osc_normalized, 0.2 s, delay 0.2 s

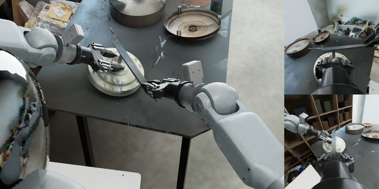R 605 14 129, 43 75 -50, 78 -59 -21, 22. L 692 137 94, 61 -50 -61, -73 -66 -19, 47. Camera -163 -261 1033, 61 23 -76, 34 -94 -1

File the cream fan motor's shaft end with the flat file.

[0.118, 0.133, 0.028, -0.019, 0.017, 0.009, 1.00, 0.000, 0.000, 0.000, 0.000, 0.000, 0.000, 0.97]
